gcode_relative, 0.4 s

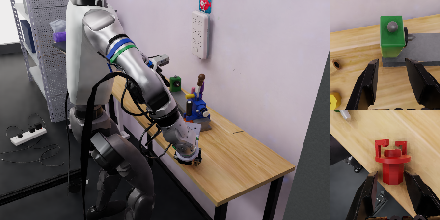R 212 -224 12, 29 45 -84, 84 -55 0, 39. L 286 208 82, 71 0 -70, 0 -100 0, 38. Camera -87 -875 585, 28 83 -48, 95 -32 0

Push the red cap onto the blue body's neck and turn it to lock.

T1 G91 G1 X0.0 Y0.3 Z0.4 A0.0 B0.0 C0.3 S31.2
T2 G91 G1 X0.0 Y0.0 Z0.0 A0.0 B0.0 C0.0 S38.6
